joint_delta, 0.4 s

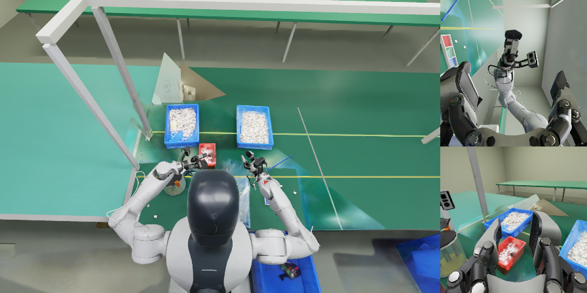R joints -74 -39 70 -109 -37 -12 -11, 507 -181 391, 76 60 26, 63 -78 -5, 38. L joints 51 -46 -53 -101 -53 7 -35, 469 42 389, 35 -94 0, 0 0 100, 97. Camera -108 -20 1408, 55 -1 -84, 2 -100 2

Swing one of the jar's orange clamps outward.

R562426482546442452456499 L500500500500500500500499
